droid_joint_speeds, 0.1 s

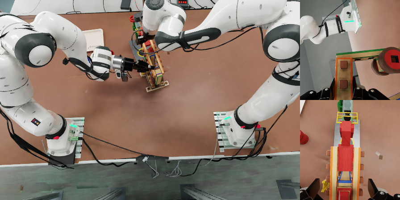R joints 28 14 28 -109 -26 132 52, 427 -11 268, 31 7 -95, 30 -95 3, 90. L joints -36 22 -5 -134 -117 110 -98, 302 -25 185, -18 -98 -13, 23 9 -97, 32. Camera -257 11 1030, 39 -1 -92, -5 -100 -1

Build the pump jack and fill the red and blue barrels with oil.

[0.00, 0.00, 0.00, 0.00, 0.00, -0.01, 0.00, 0.00, 0.00, -0.01, 0.00, -0.01, 0.00, -0.01, 0.00, 1.00]
